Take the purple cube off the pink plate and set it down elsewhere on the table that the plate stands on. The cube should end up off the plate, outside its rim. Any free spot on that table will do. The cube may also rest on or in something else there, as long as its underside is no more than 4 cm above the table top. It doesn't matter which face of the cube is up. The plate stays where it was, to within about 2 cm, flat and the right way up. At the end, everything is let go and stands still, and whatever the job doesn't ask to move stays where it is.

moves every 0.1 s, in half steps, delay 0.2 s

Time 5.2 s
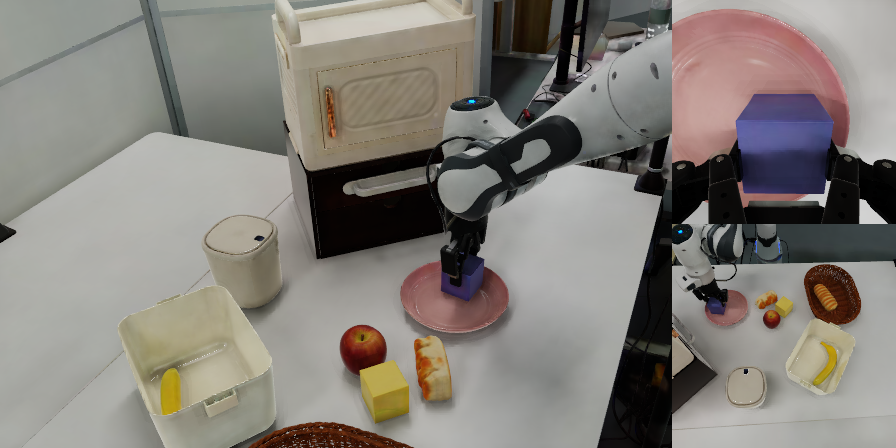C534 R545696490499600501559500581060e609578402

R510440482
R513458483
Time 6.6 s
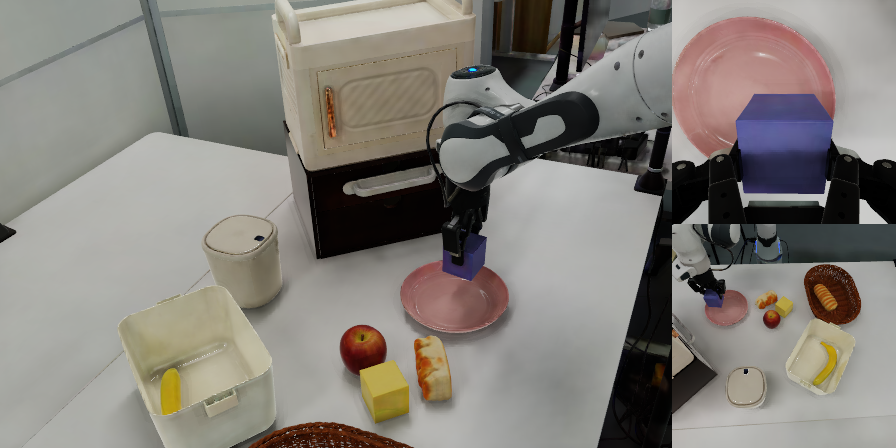C534 R546684489500600500558500582060e613576398

R498504501
R497502502
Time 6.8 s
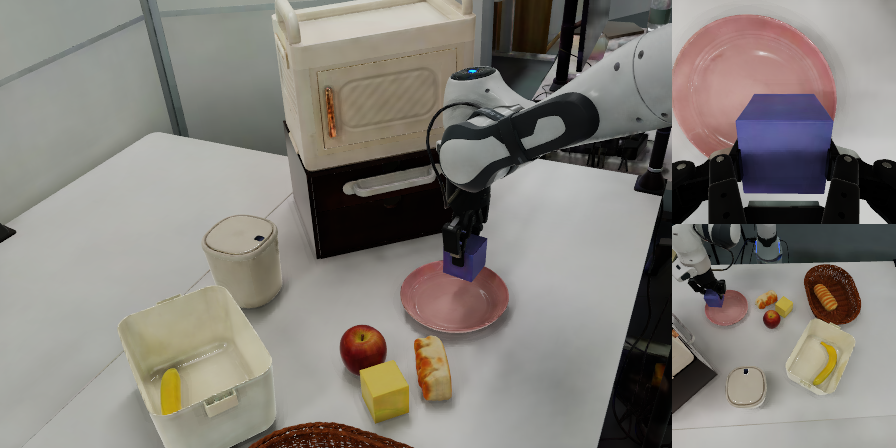C534 R546685488500600500558500581060e613576398

R497502502
R498502504
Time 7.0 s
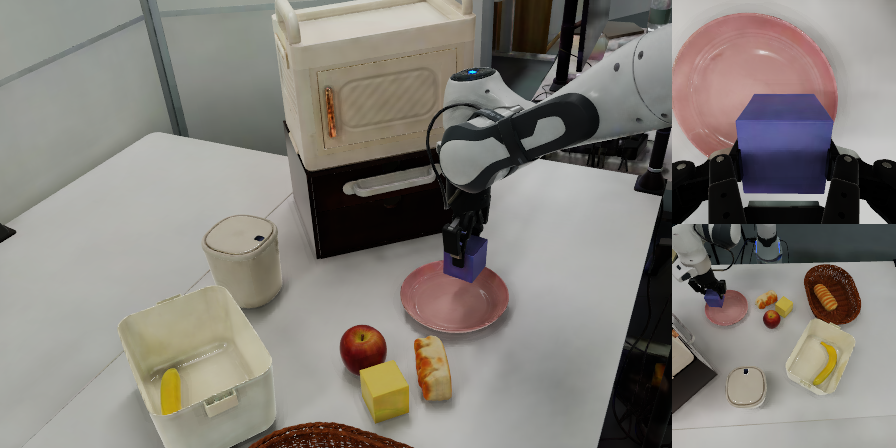C534 R546685488500600500558500581060e613576398

R498502504
R498502504
R498502504
R518496514
R541490524
R565486537
R585482546
R578482538
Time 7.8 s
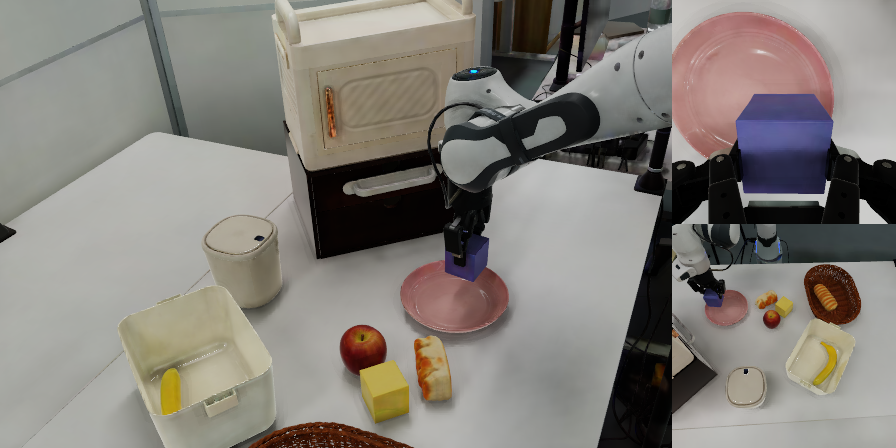C534 R548685490501600500559500581060e613576398

R582484534
R583490531498494501490
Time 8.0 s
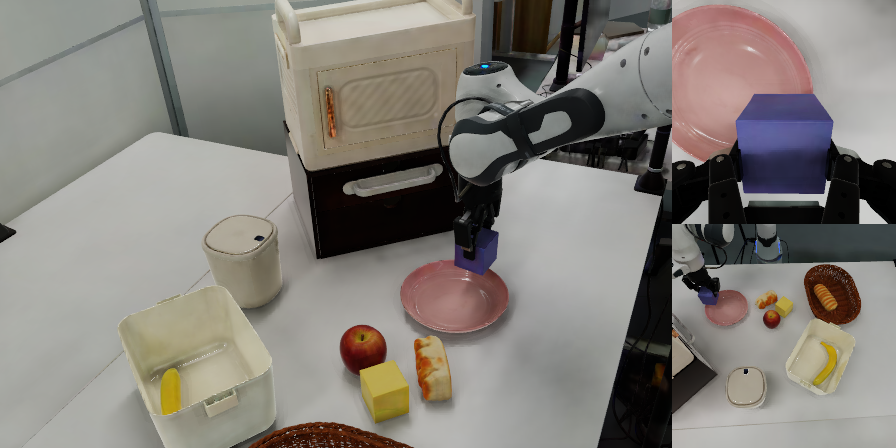C534 R554684493501600500560499580060e614576398

R578492527498494501490
R581510527498494501490
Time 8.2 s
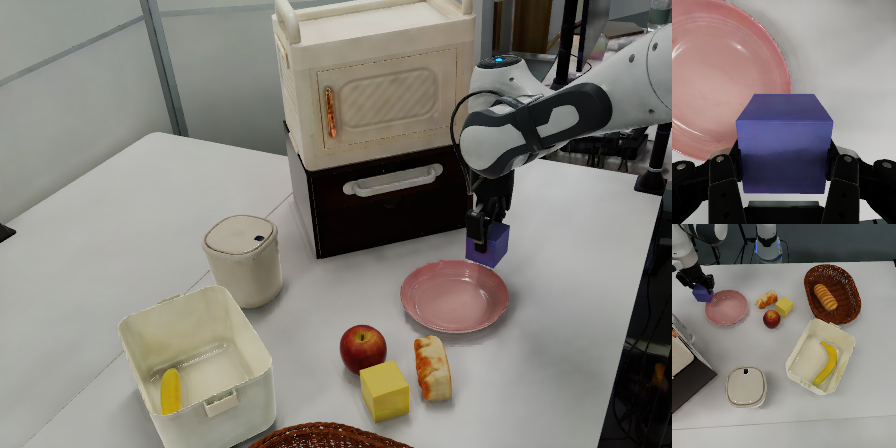C534 R559683497501600501561499580060e616575399

R578524527498494501490
R569530523498494501490
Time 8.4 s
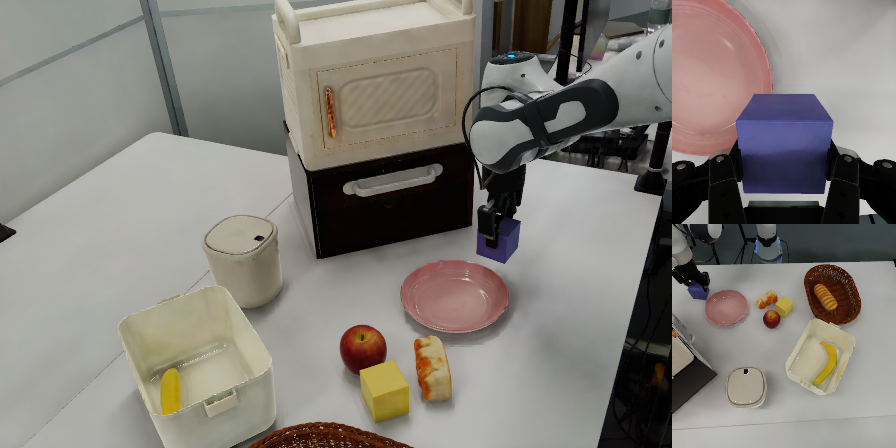C534 R565683499501600501561499580060e617575399

R550542520499494503490
R531548516499494503490
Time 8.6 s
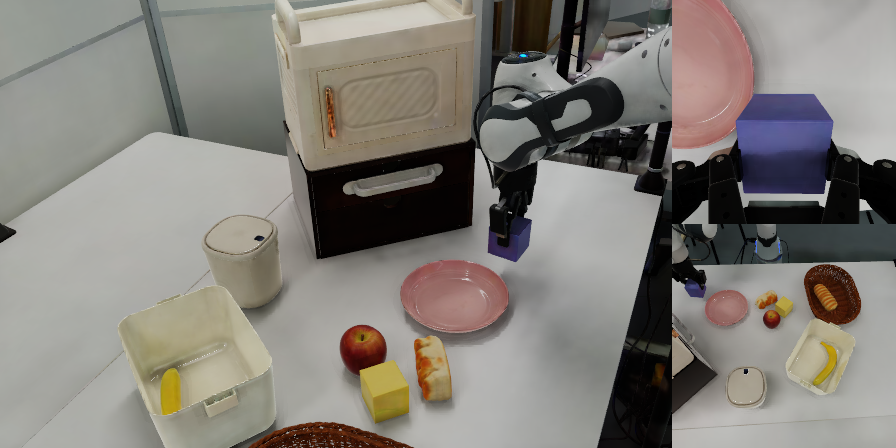C534 R571685501501600500560499580060e618575399

R517552513499494503490
R509544511498494504490
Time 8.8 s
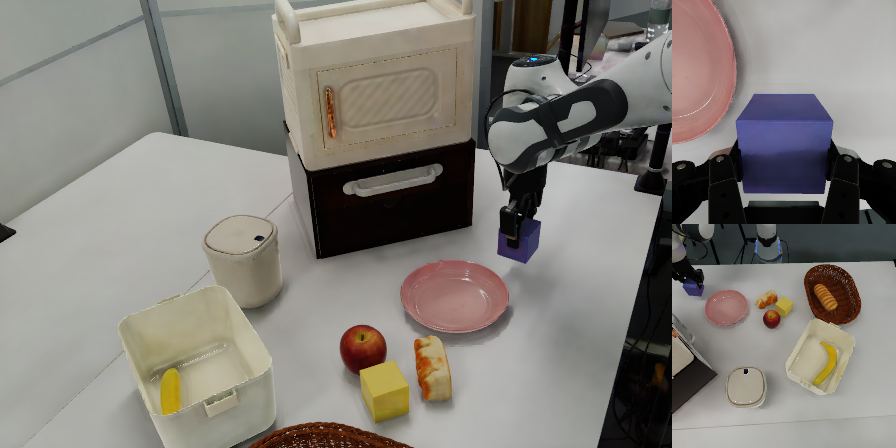C534 R575688503502600501560499580060e618576400

R505538508498496504490
R503530508499496506490
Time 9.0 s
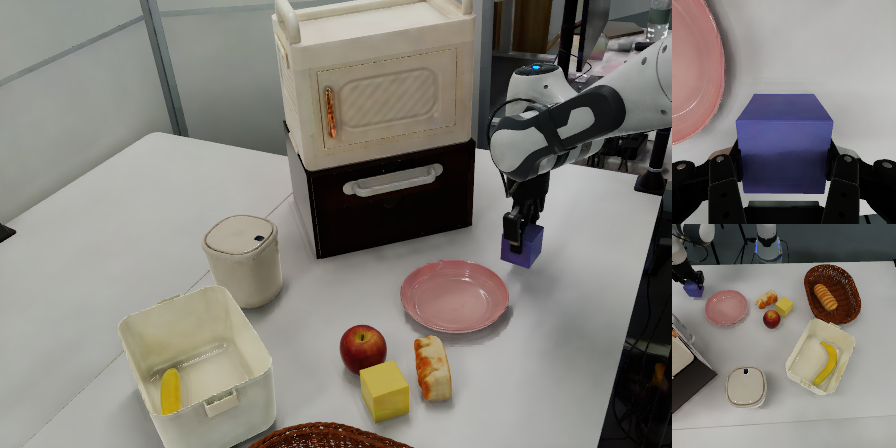C534 R576691503502600500560498580060e617576401

R503526508499496506490
R501524506499496506490
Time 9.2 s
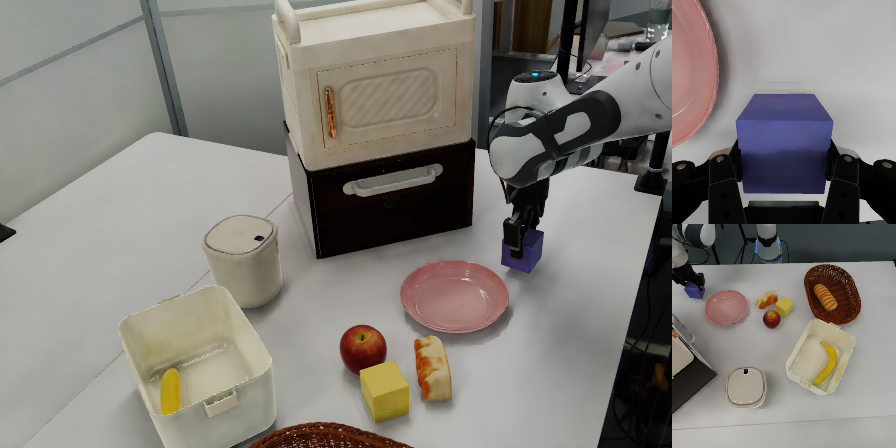C534 R577694503503600500560498580060e616577402

R501522506499496506490
R500522507499496506490
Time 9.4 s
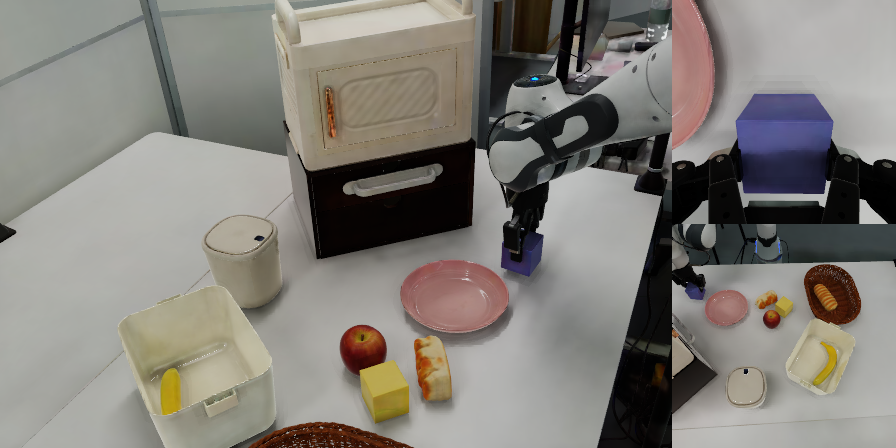C534 R577696503503600500559498580060e616577403

R500522507499496506490
R501516506499498506490
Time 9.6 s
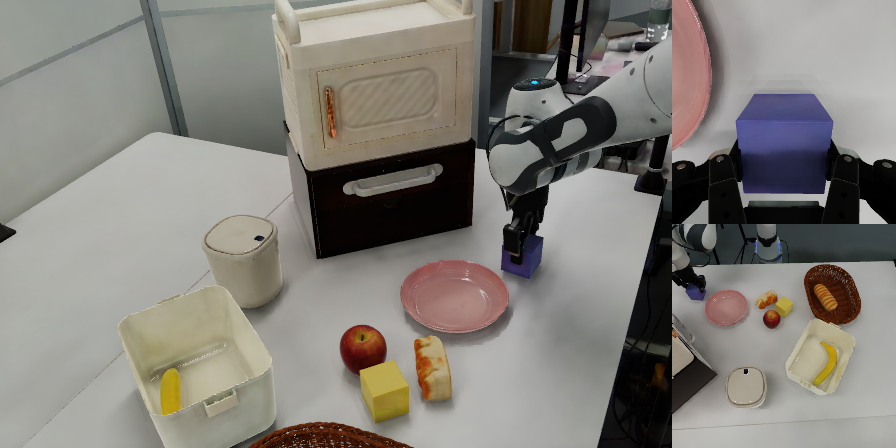C534 R577697503503600500559498580060e615577404

R501510506499498506490
R501504506499498506490
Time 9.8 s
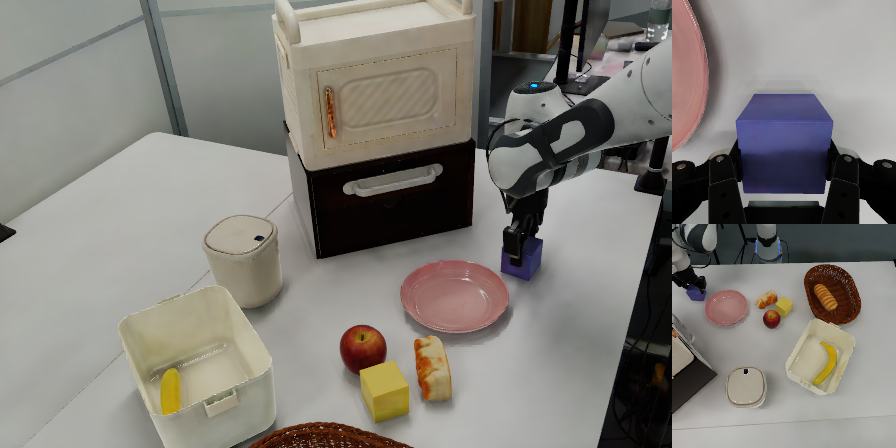C534 R577699503503600500559498580060e615577404

R501502506499496506490
R501502506499496506490
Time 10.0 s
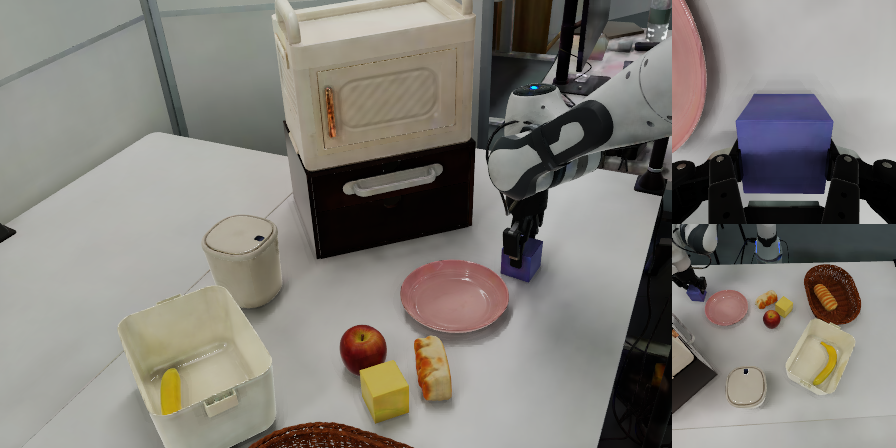C534 R577699503503600500559498580060e615578404

R501502506
R500502504
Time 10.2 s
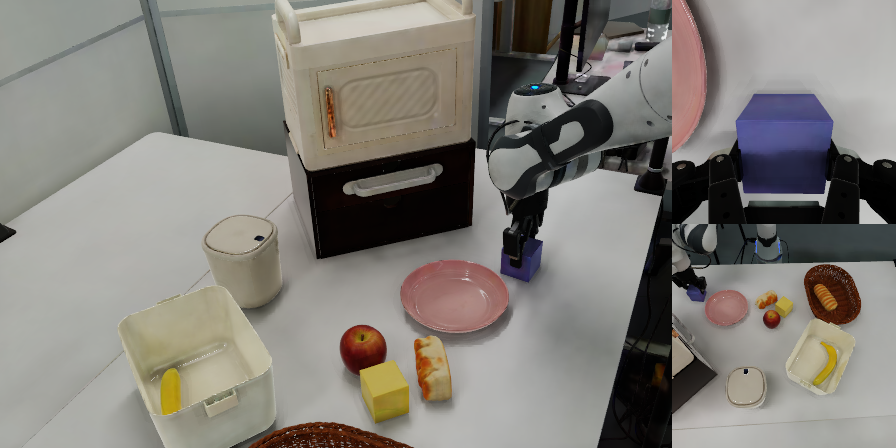C534 R577699503502600500559499581060e615578405

hold
hold
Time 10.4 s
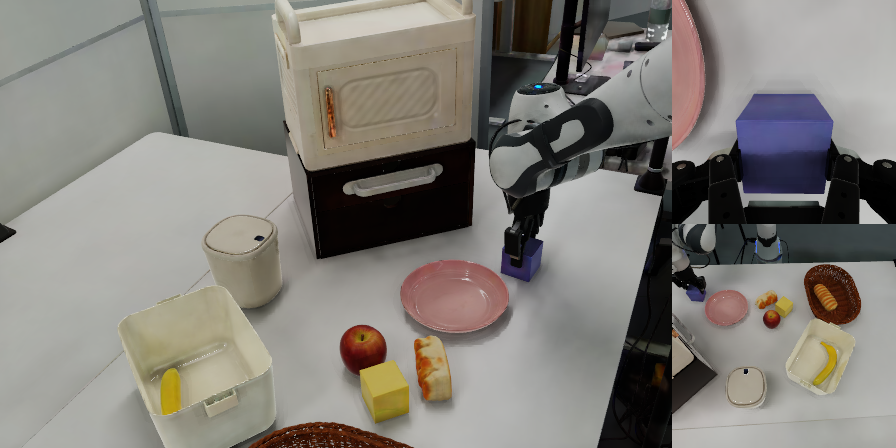C534 R577699504501600500559500581060e615578405

R498502501500500500529
R498502501500500500529
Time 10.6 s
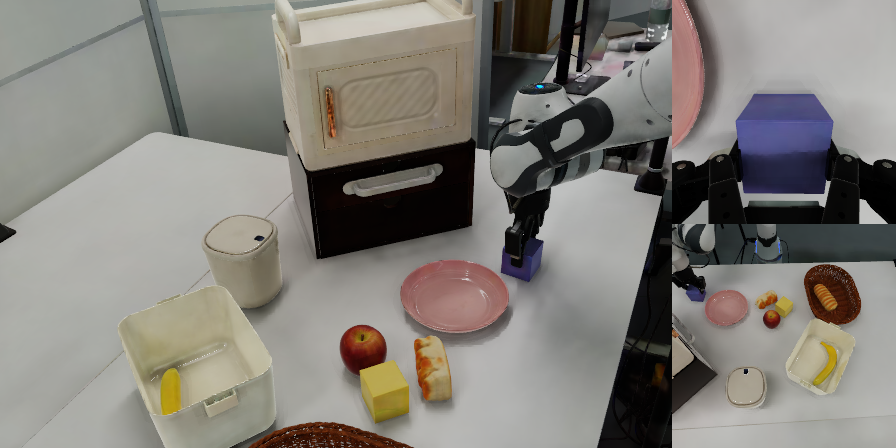C534 R577700504500600500558500581060e615578405

R498500501500500500529
R498500501500500500523
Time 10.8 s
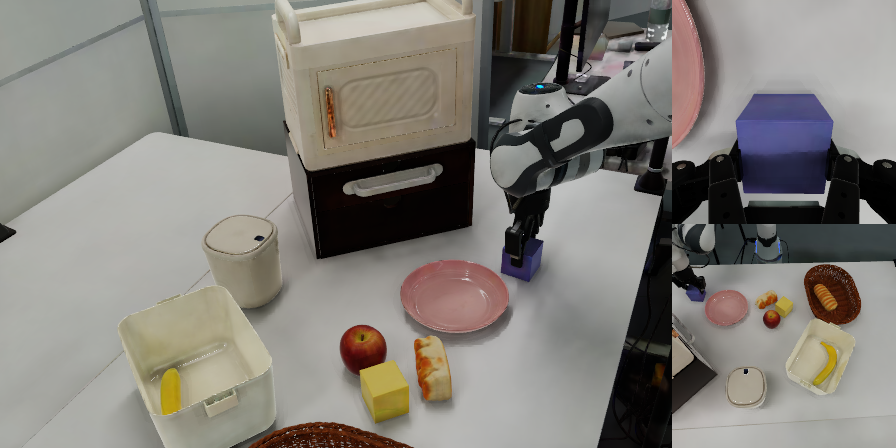C534 R577700504500600500558500581063e615578405

R498498501500500500511
hold
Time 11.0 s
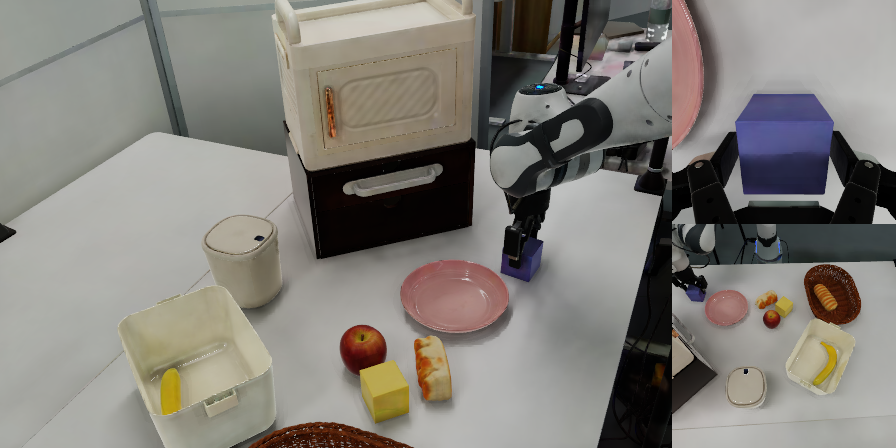C534 R577700504500600500558500581089e615578405

hold
hold
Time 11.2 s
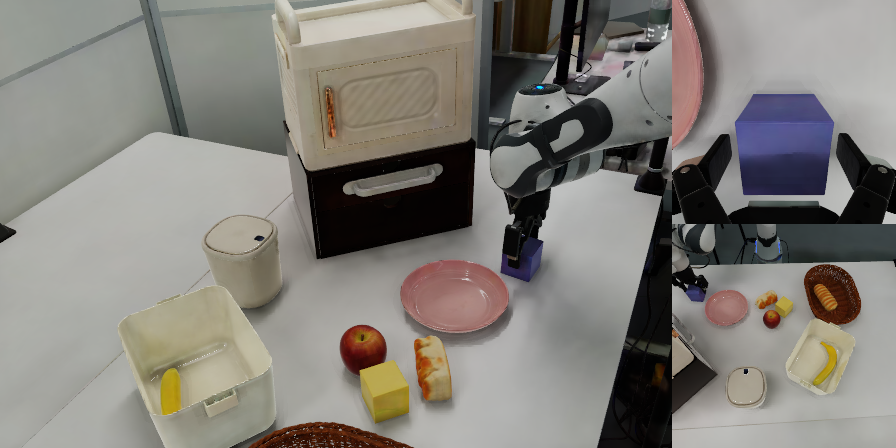C534 R577700504500600500558500581089e615578405

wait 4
R499472498
R499442498
R501410497
R505384490
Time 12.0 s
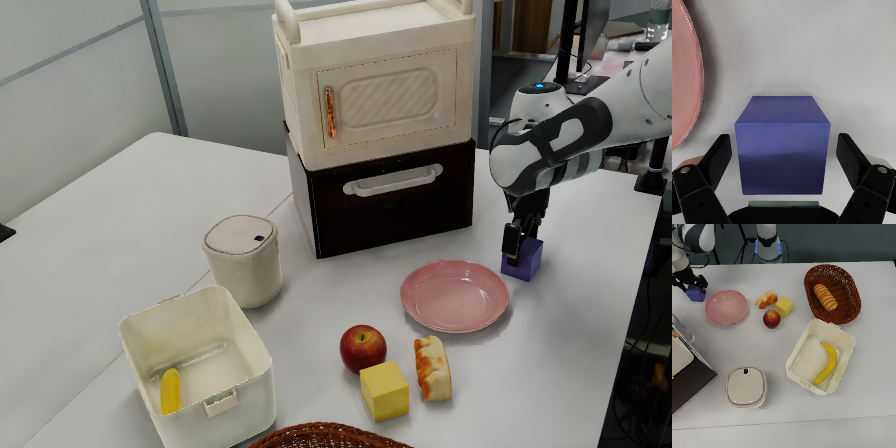C534 R576699505500600501558500581089e615578405

R508390486
R514406484
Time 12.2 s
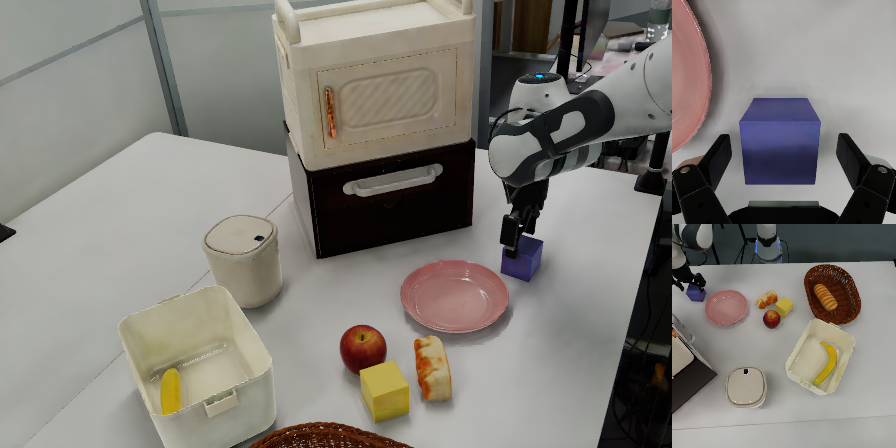C534 R575693506499600501558500582089e616577404

R515442483499502494500
R517472485497502492500
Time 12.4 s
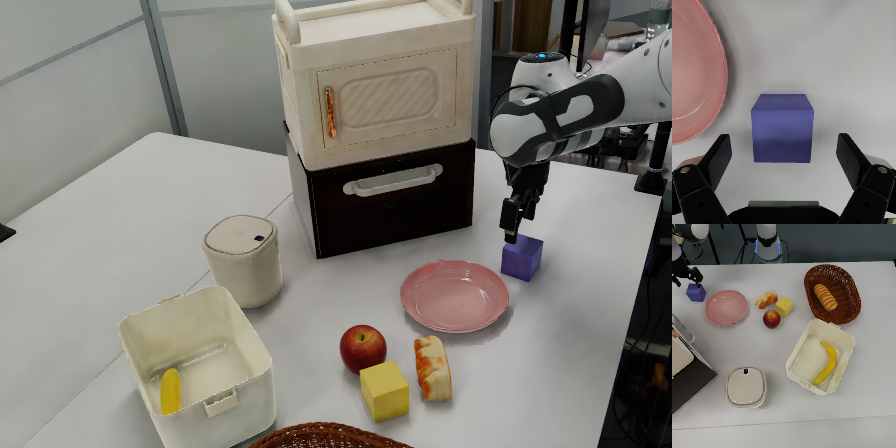C534 R575683506497600501557501582089e618575401

R516490488497504492500
R516496488497504492500
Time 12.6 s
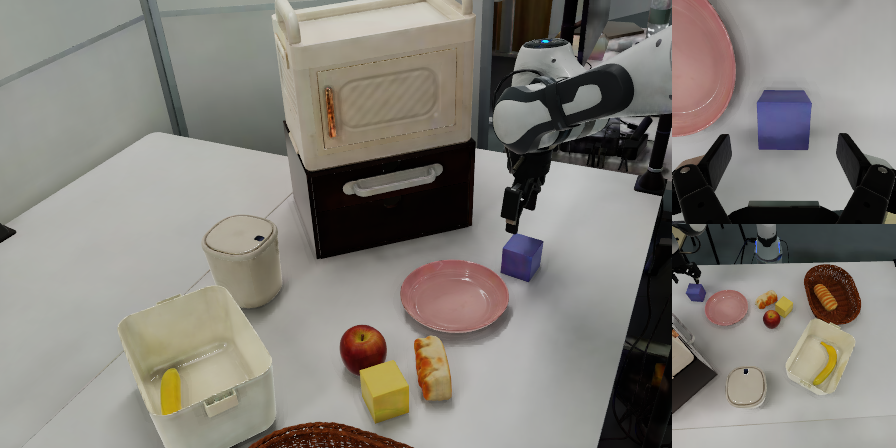C534 R575680505497600501557501582089e619575399

R514496489497504492500
R514496489497504492500
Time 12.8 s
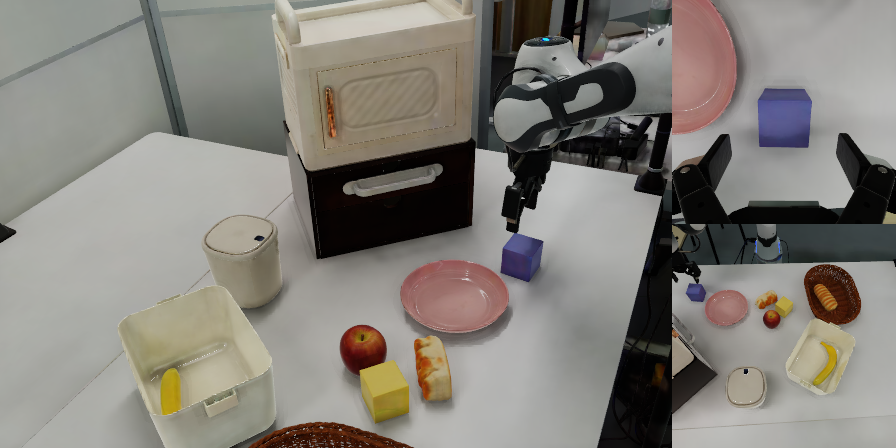C534 R575680505497600501557501582089e620575399

R511496491499504494500
R507494493
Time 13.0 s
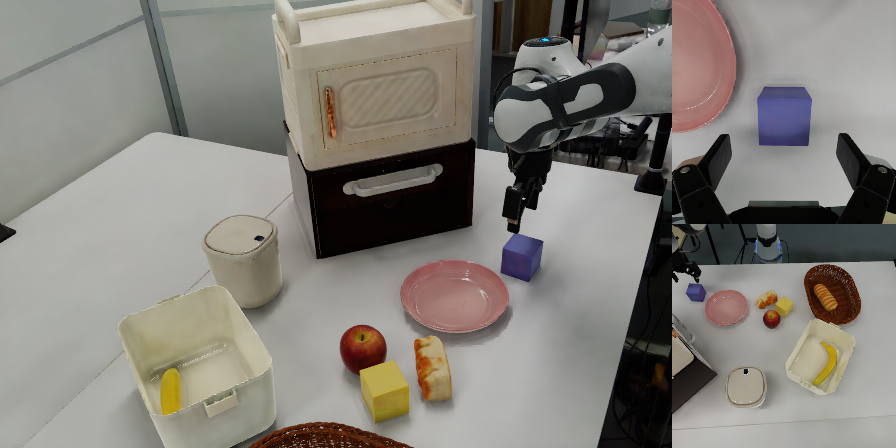C534 R576680505499600500557501582089e620575399

R504494495
R503496498
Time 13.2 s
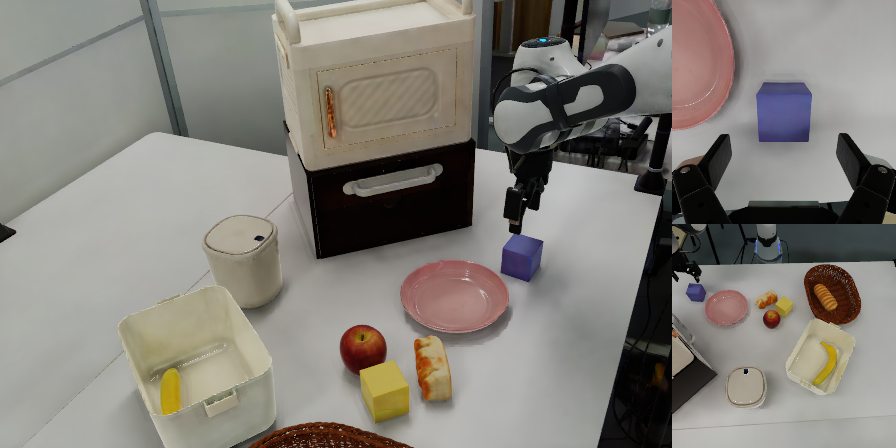C534 R576680504500600500558500581089e620575399

R502498499
hold
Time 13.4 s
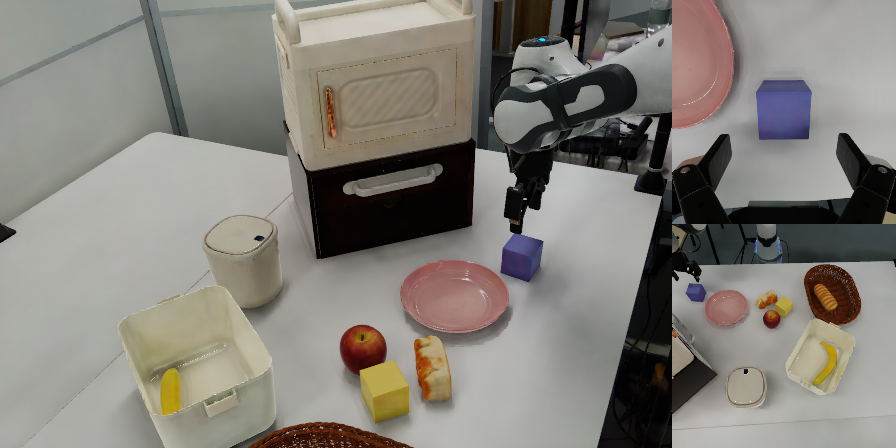C534 R577680504501600500559500581089e620575399

hold
hold
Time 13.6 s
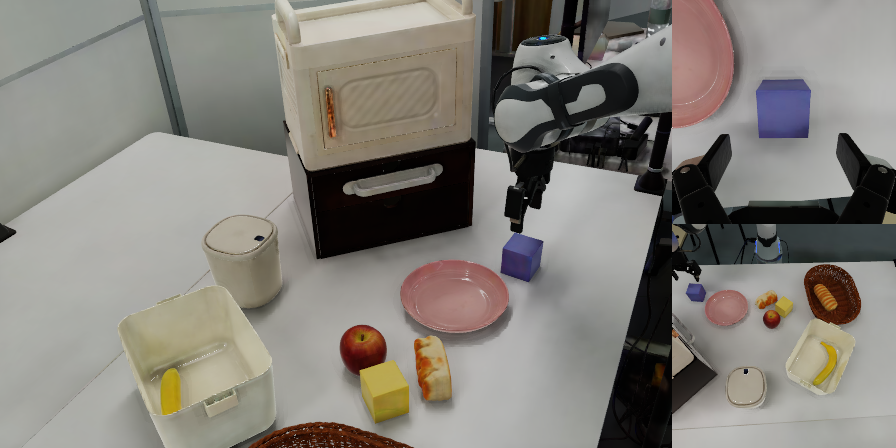C534 R577679504500600500559500581089e620575398

hold
hold
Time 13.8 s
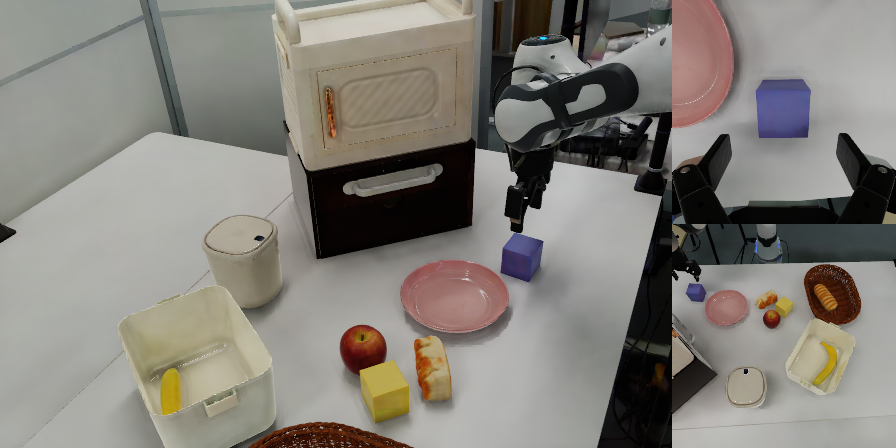C534 R577679504500600500559500581089e620575398

hold
hold
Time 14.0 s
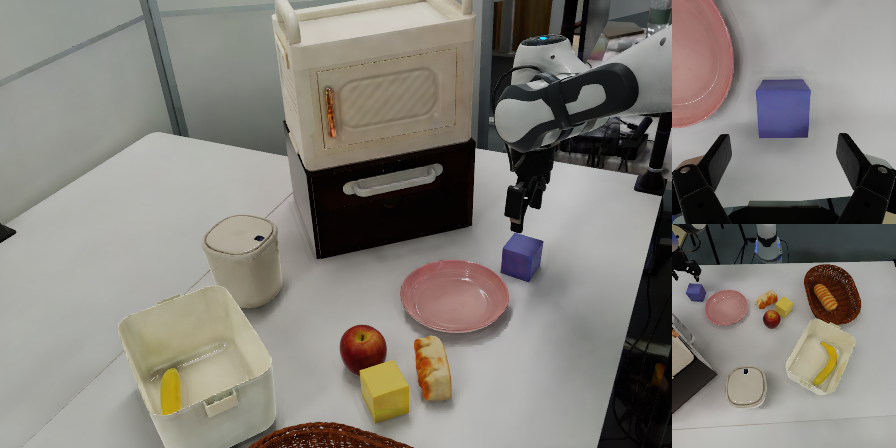C534 R577679504500600500559500581089e620575398

hold
hold
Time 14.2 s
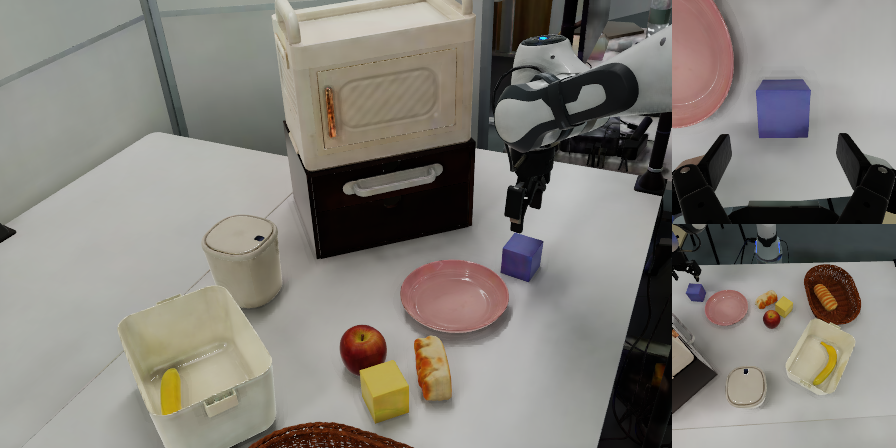C534 R577679504500600500559500581089e620575398

hold
hold
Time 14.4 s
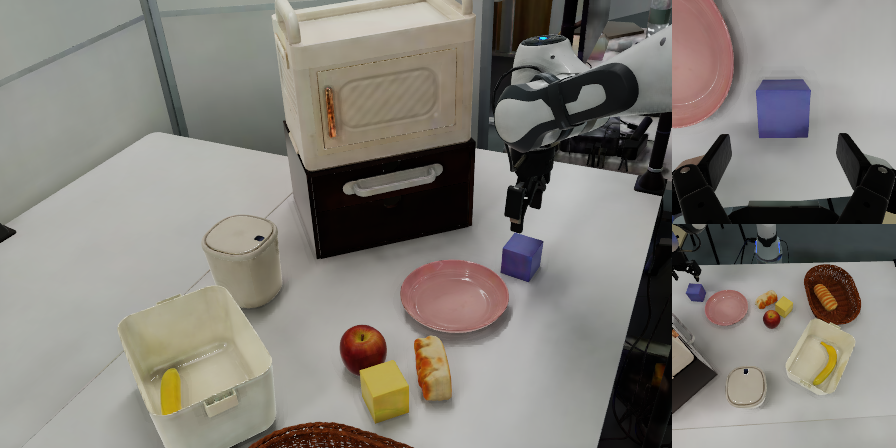C534 R577679504500600500559500581089e620575398

hold
hold
